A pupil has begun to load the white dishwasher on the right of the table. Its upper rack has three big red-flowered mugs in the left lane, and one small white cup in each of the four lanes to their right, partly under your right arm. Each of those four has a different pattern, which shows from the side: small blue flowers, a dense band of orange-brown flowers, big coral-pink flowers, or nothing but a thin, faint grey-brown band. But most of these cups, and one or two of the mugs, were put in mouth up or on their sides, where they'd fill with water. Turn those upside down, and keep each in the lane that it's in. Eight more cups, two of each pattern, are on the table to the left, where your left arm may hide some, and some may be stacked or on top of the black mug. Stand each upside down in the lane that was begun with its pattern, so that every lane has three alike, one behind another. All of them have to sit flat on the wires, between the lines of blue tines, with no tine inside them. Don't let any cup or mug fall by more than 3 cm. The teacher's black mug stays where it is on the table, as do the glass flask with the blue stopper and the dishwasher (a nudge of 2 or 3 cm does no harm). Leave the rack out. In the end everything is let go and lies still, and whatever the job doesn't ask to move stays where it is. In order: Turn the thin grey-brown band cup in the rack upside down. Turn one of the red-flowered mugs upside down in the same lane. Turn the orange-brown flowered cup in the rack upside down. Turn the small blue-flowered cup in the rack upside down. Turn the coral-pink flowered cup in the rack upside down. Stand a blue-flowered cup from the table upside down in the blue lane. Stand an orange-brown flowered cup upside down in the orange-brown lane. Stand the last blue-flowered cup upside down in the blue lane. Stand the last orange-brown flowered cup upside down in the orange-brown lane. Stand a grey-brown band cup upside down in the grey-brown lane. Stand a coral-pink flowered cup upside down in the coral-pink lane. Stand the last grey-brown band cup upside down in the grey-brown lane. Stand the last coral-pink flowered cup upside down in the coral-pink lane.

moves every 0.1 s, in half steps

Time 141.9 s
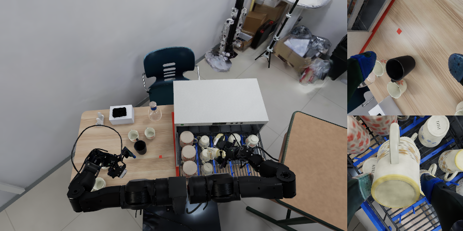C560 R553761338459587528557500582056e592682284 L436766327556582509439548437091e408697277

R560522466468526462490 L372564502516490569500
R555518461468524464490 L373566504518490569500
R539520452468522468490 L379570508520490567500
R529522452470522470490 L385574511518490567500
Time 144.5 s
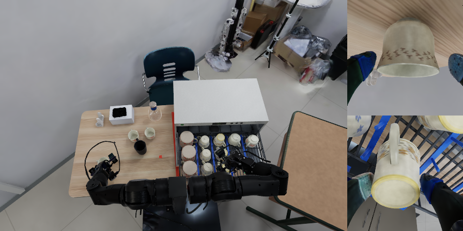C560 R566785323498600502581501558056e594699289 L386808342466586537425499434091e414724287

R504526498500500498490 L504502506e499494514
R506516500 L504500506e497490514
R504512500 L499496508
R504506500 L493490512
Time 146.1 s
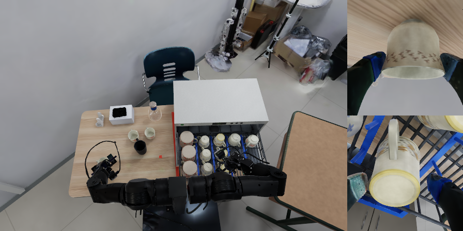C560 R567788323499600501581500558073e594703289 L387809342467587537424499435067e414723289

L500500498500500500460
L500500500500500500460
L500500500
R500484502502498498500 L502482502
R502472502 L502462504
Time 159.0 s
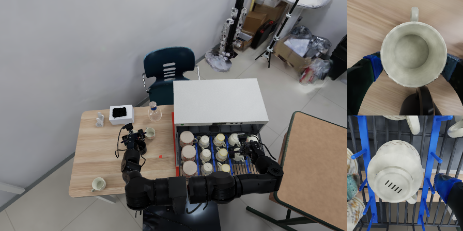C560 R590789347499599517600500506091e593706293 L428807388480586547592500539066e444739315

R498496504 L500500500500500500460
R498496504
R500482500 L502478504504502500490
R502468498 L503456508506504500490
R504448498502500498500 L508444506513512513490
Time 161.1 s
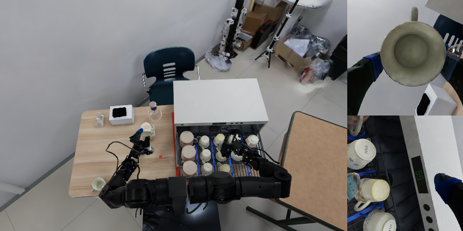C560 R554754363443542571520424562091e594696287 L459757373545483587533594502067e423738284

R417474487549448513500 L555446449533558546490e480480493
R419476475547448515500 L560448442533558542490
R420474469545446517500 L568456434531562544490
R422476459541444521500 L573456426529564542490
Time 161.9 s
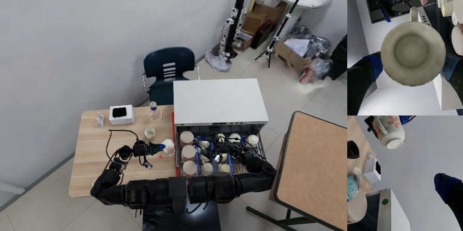C560 R522742343401492508509403523091e590715297 L488744341599507509491595530067e418730288

R441484420504436498500 L574476410518564525490
R452486439499452492500 L555482429511552521490
R461498455491466485500 L543484447507542516490
R479504477493484490500 L522488475505520508490
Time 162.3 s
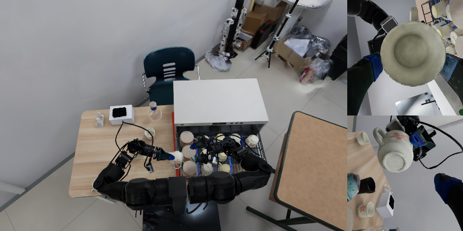C560 R513741332403498477495404528091e589718301 L497743327594523476487592538067e419730294

R492498496 L510488495506506498490
L504494500
L502496502
hold
R486504495500500502500
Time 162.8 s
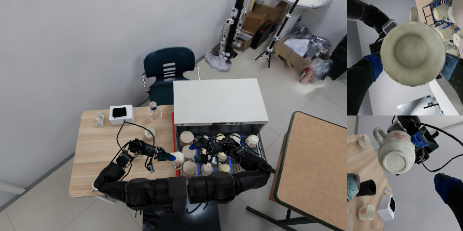C560 R512741331403498477495404528091e588718302 L498742327594523475488591539067e419730295

R473506490500498504500
R457502483
R451498481500498504500
R453498481
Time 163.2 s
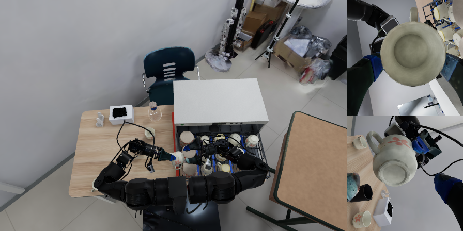C560 R504740329403496476497404527091e587721303 L498742327594523475488591539067e419730295

R457502485
R468504492498502496500
R478506497
R490506497
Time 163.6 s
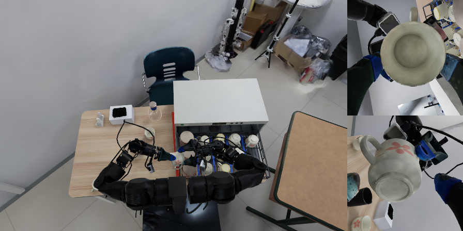C560 R499741328403497477497404528091e585723304 L498742327594523475488591539067e419730295

R496504500
hold
hold
hold
R500502500500500498460
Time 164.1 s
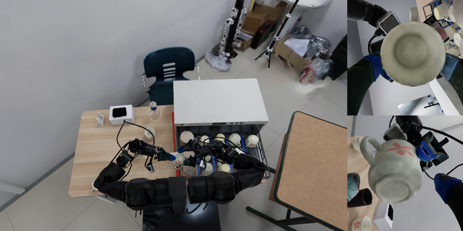C560 R498741328403497476496404528084e585723304 L498742327594523475488591539067e419730295

R500502500500500498460
R500502500500500500460
R502500500500502500460
R500500500500500500460
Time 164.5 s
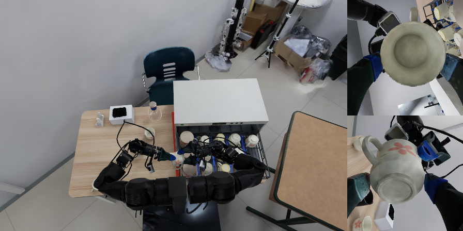C560 R498741328403498476496404528064e585723304 L498742327594522475489591539067e419730295

R500500500500500500460
hold
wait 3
L500502500500500500526
L500500500500500500526
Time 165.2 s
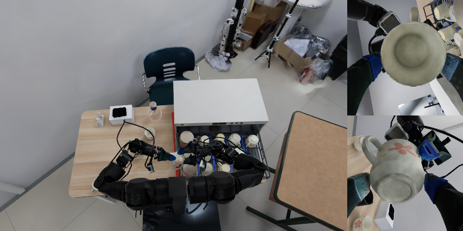C560 R498741328403498476495404528064e585723304 L498742327594522475489591539078e419730295

L480500507500498502521
L461498516500496504505
R527512510499506492490 L434500522499492510500
R557524522499510484490 L418500525499488514500
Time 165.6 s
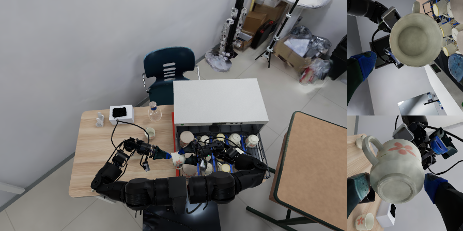C560 R501743329402502478492404528064e586721303 L490740329595523478487591539091e416726292

R590536532498514472490 L397524516496472532500
R606538539500518466490 L384548503491460546500e448394429
R621538544501520456490 L378570490485450553500e457372423
R625536544501518450490 L380578488483444555500
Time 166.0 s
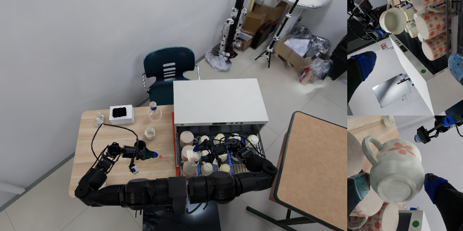C560 R523752335405528489470410532064e591712297 L470747332588547505454585527091e409708282

R631530544501520448490 L387580483485442553500
R632528542501522448490 L391578475483442551500
R634524538499524448490 L398574470483444549500
R634518536497524448490 L402570470485444545500
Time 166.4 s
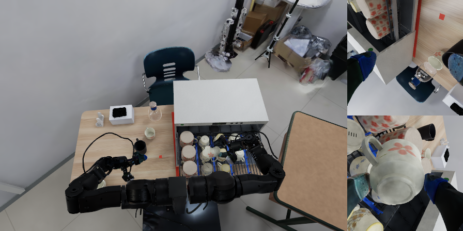C560 R549759343421561501444427540064e594705293 L451761331561572533425566494091e409688276

R636514533495526448490 L408566468485444543500
R638512533495530450490 L412564468485444541500
R639512527493532449490 L418562469490444539500
R641510523491534449490 L422562469492442538500
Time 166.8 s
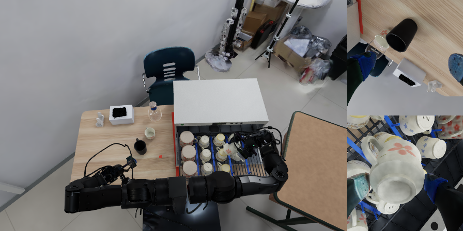C560 R577764348451586510431454557064e594702292 L432773328519586547420541457091e411684276

R639508517489538451490 L426562465492440538500
R639508515487542453490 L430562468492440536500
R622512506483540457490 L434560464494440536500
R610516499482540461490 L434558464496440536500
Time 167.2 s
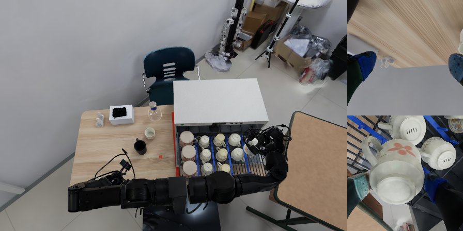C560 R604767349486599507440485578064e593704295 L416784322473586543439519423091e409695277

R573520491484530471490 L437558458494438538500
R545522487485520479490 L439556456496438538500
R520512493491510489490 L455554457496444534500
R510502501498504494490 L461550457494448532500
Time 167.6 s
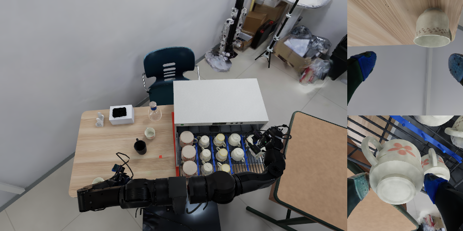C560 R612771347499600499449500586064e592707298 L402793314436574521474504404091e410712279

R506498502 L468538470496462526500
R504498502 L467526480497472522500
L479514489497486512500
L492506498
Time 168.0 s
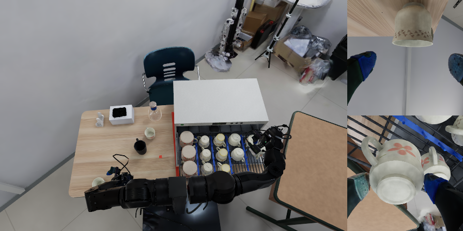C560 R613771347500600499449500586064e592707298 L396797310425565507490500400091e413722280

hold
hold
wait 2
R500510504500502500490 L484508503502490502500
R499522508 L467516508502478504500
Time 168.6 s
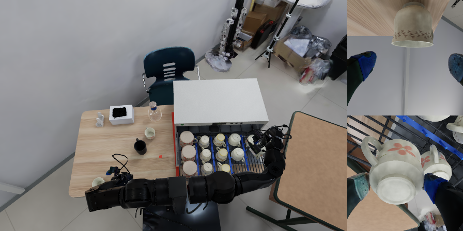C560 R614772347501600500450500587064e592707299 L394798311423564504494500400091e413723280

R498538506498500502490 L464522504500482502500
R496546500 L472526498500490500500
R498548494 L472524494
R498548494 L472524498
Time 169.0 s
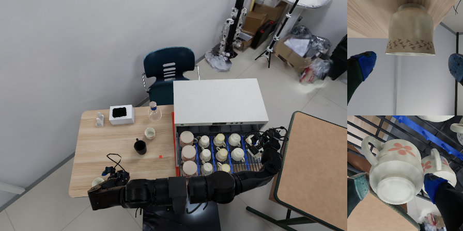C560 R614779348500600500450500587064e591711302 L388803311423564498502499400091e415726282

R496546496 L470524500
R496544498e489514521 L470524500e505508514
R498536500e491510519 L478520501500502500500
R502524502 L488516507500502498500
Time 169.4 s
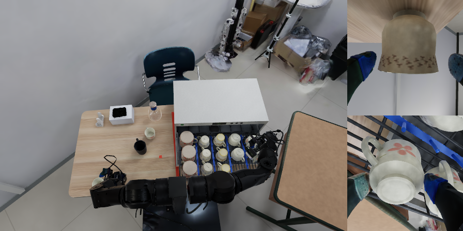C560 R613787347500600498450501586064e589713305 L383807310424565498501499400091e415727284

R499514508 L494508508
R498510506 L498504502
R496506504 L500500500
R498502502
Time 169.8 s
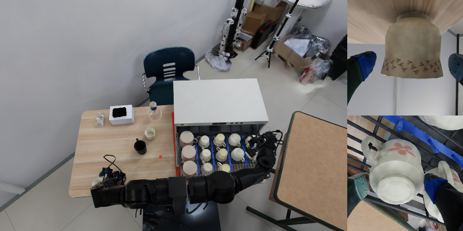C560 R613789348500600499450501587064e588715306 L383808311424565498501499400091e416728284

hold
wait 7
R500500500502500500514 L500500500500502500460
R500500500502500500513 L500500500500500500460
R500502498500500500511 L500502498500500500460
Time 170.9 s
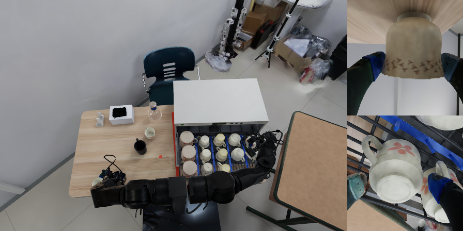C560 R613789349499600500450500586075e588714306 L383808311424565499501499400068e416728284

L500502498500500500460
L500500500500500500460
L500500500502500500460
hold
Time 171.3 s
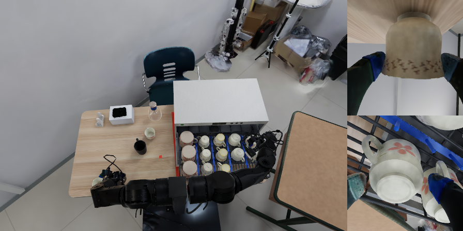C560 R613789349499600500450500587076e588714306 L383808311424565499501500400068e415727284

R500484500 L500484502
R500468502502498500500 L502466504500502498490
R502448504 L506434506504504492490
R501434508 L505410508507504490490
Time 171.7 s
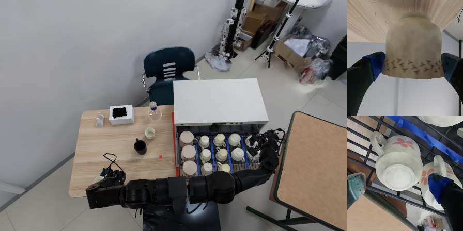C560 R613782348499600500449499586076e590710302 L386801312429570502499502400068e412720282

R474426502510484507500 L535400518510506475490
R448424493517470513500 L568400526513510459490
R405432484521456521500 L600416532513512449490
R373446480520444527500 L610430531513512449490
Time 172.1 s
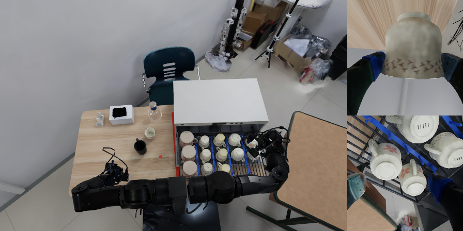C560 R601768347487599511432483572076e594701291 L404786317455589511495510401068e408701278

R353454483522440529500 L618442530522508443490
R352456489524444528500 L619448524526504440490
R352458489526446528500 L616448533520508435490
R353458487526446528500 L621450548518514431490
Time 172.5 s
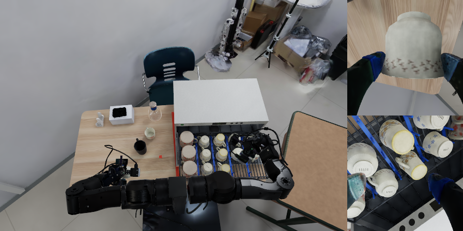C560 R571759345462591518417458536076e594696284 L431777322502597525498525403068e409690275

R353454487526448528500 L627450550521518427490
R352452489528448528500 L632454538519522425490
R353450487528446528500 L634452538517522429490
R351448487528444528500 L637448551516520433490
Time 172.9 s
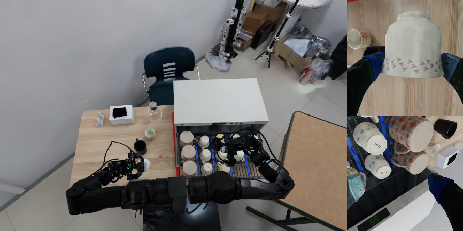C560 R543750342439578516421439495076e594697285 L457767329552580531500536407068e409694276

R351446487530442528500 L647444545517520429490
R353446485532442528500 L650442538515518427490
R369458486532446526500 L636444529512516433490
R383468487531450524500 L624440530514514439490
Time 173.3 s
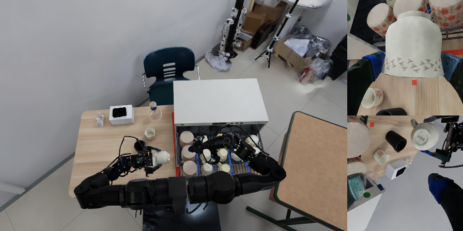C560 R515741339422562503444431455076e593705296 L483757335584546528507542410068e409710282

R418492493523464513500e476558557 L597448524513510453490
R444508498520476507500e478552539 L575456519512508465490e525568522
R476516496508488502500 L539474510507504480490e515540509
R492508498 L518488503503500490490
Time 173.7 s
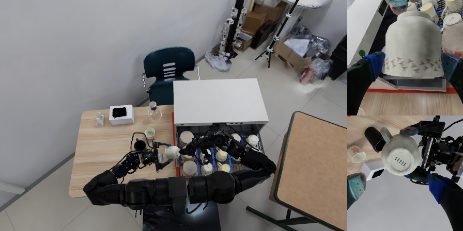C560 R505741338418558498456434439076e589713304 L494750338593527526512546412068e412721286

L504498498
hold
hold
L500498504
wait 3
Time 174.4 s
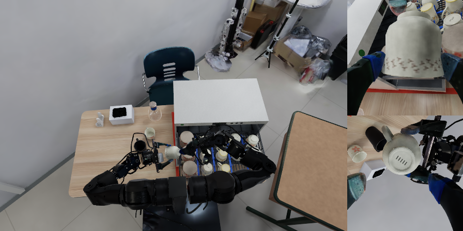C560 R505741338418558498455435439076e589713304 L494750338593526527512546412068e413721286

R491504491504498500516
R481506483508494501516
R465516482504494502509
R456524491
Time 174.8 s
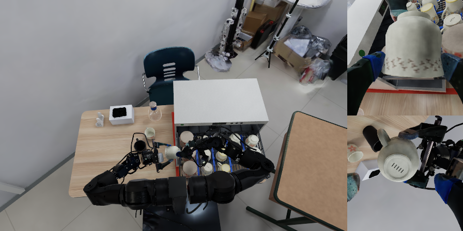C560 R501743336418557498457437435091e588715306 L495750338593526527512546412068e413721286

R458526495
R466524500
R478520505502502498500
R486514505
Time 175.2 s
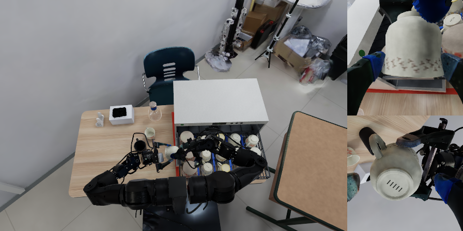C560 R495748336418558498457438435091e584719310 L495750338593526527512546412068e413721286

R494506504
R498502502
hold
hold
hold
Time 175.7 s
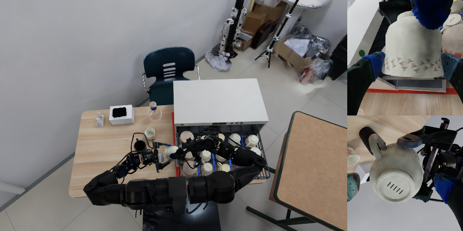C560 R494748337418558498457438435091e584720310 L495750338593526527512546412068e413721286

R500502502500502500460
R500502502500502500460
R500500500500500500460
R500500498500500500460
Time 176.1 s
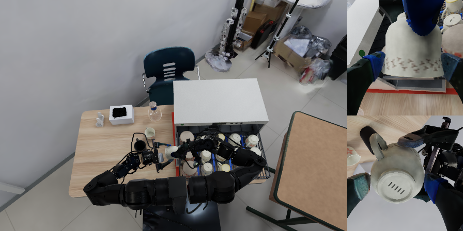C560 R494748337418558499457438435065e584720310 L495750338593526527512546412068e413721286

R500500498500500500460
R500500500500500500460
hold
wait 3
L500500500500500500524
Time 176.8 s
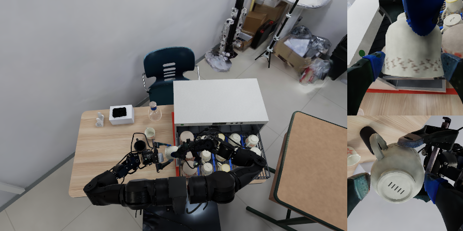C560 R494748337418558499457438435065e584720310 L495750338593526527512546412069e412721286

L498500500500500500524
L478500495498500504520
L457500489498500506505
R496488504495510510490 L429498483493494510500
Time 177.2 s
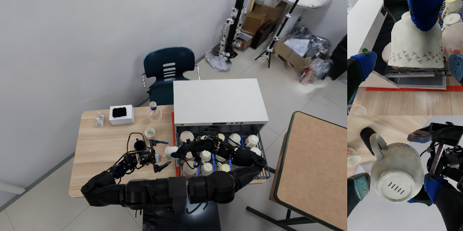C560 R494748337418557500456437436065e584720310 L490749338593526527513546412091e411717284

R490480505491518517490 L413498477489488511500
R479464511484530531490 L414506495477468509500
R469450518480538539490e505504488 L421518515466452506500
R472444532475544543490e501510490 L435536542460442505500
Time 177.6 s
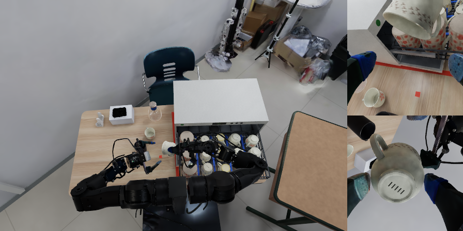C560 R490741341409539515459421455065e585721307 L475749340583533545534533412091e408704279

R479442543475548545490 L444550563459438507500
R493444554471552546490 L457558577460436505500
R501446554469552546490 L467560586460436503500
R520458559469552542490 L476564595462436502500
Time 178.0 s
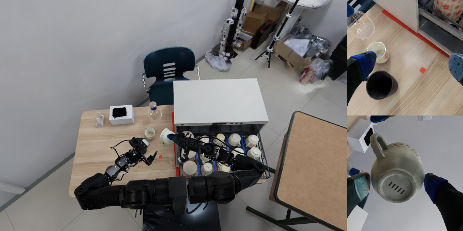C560 R489731353412517544475404487065e584725304 L464762356553555565572513431091e410712282

R530464558467552540490 L484566597462438498500
R548476561466554538490 L492574600462438496500
R556482558466554538490 L495578606462436498500
R571496553466554536490 L500582594462442500500
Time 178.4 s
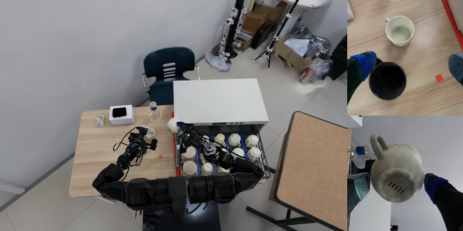C560 R500727366432511573502401517065e583729301 L456779375519574564596500472091e420730296

R577502547466554536490 L507582581464448502500
R592516538462554532490 L506564557474462502500
R598522530462554532490e498514468 L510548537482476503500
R607532519462554530490e504508462 L507524516490490501500
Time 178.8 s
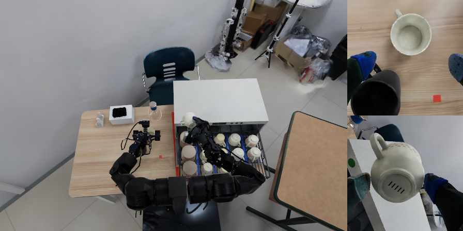C560 R520732374462523590534413536065e583731295 L456792385502585553600499497091e433737309

R610540509460556530490 L504508506
R615550493458554527490 L504498502
R617552481458554527490
R620558466456554525490
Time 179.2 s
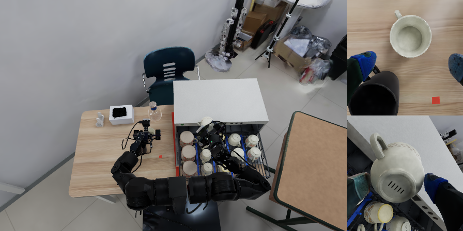C560 R544744372491547588566437540065e586728287 L456792386502585553600499498091e434737310

R619560455456552525490
R616560441456552525490
R617558431454552525490
R609554421454550527490
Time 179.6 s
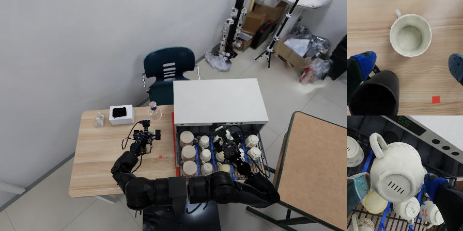C560 R567756359508573567589464528065e588722277 L456792386502585552600499498091e434737310

R606548414456550529490e476518438
R600544404454546529490
R599538398454544527490
R580530403456536523490
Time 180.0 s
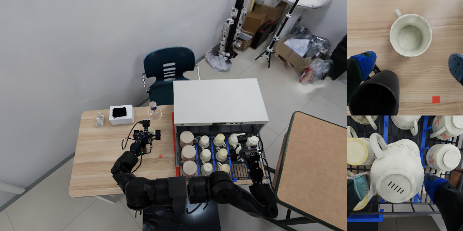C560 R586765339508593536599489507065e585724267 L456792386502585552600499498091e434737310

R564526408461528522490e506470476
R528524438473514516490e509464483
R507524458481504509490
R493512484494500506490
